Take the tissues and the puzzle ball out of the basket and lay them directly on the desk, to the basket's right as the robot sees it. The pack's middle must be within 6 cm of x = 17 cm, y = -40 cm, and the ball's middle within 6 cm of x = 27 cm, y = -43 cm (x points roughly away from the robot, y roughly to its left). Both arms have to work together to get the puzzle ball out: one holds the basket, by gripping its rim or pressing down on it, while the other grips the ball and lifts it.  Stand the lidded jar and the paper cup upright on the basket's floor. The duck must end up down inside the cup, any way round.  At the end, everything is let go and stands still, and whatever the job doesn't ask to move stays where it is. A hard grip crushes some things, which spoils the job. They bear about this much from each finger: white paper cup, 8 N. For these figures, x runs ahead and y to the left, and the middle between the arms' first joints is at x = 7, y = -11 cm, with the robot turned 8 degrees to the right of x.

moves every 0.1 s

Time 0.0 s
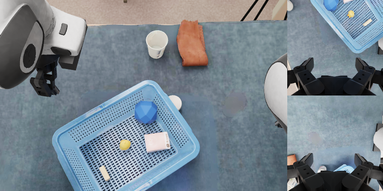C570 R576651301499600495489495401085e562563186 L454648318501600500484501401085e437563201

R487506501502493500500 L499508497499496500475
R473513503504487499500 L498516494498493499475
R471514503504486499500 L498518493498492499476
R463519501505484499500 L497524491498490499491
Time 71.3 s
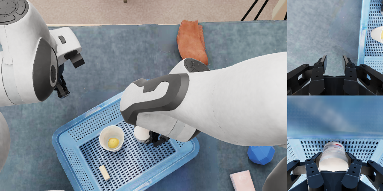C570 R500716299464590477553500415049e553564257 L446681324501600501553500415033e453556223

hold
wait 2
R501500500500500500523
R501499500500500500523
R504484502500500500523
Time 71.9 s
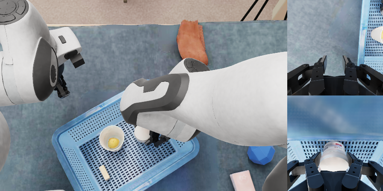C570 R500716299464590477553500415060e553564256 L446681324501600501553500415033e452556223

R507469504500500500518
R511447505500500500506
R516428506
R522416505
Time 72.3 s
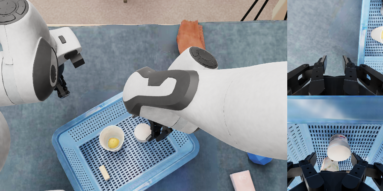C570 R499707302461589477553501415072e554561250 L446681324501600501553500415033e452556223

R527412504501500496500
R525437499500500495500
R522464494500500494500
R518488491499499494500
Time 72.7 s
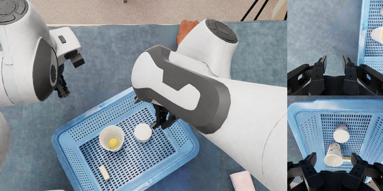C570 R502685306459589480552505415072e557556229 L446681324501600501553500415033e452556223

R517502489497499494500
R517506488497499494500
R516505490497500494500
R515504491497500495500
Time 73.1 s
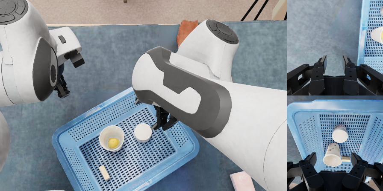C570 R502684305460589480553504415072e557556228 L446681324501600501553500415033e452556223

R515503492497500495500
R514503492497500495500
R514503492497499495500
R514503492497499495500
R514503492497499495500
R514503492497500495500
R514503492497500495500
R513502494498500495500
